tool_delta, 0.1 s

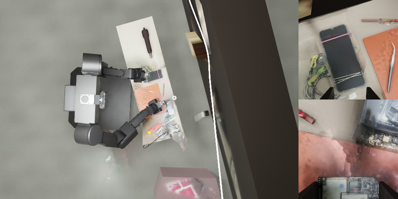R 129 1989 -42, 38 90 21, 48 0 -87, 60. L 23 1834 168, 58 81 -3, -5 0 -100, 31. Base. Camera 2005, 3 100 0, 100 -3 0

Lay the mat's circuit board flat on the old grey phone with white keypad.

R500500500500500500489 L500500500500500500501 B500500500
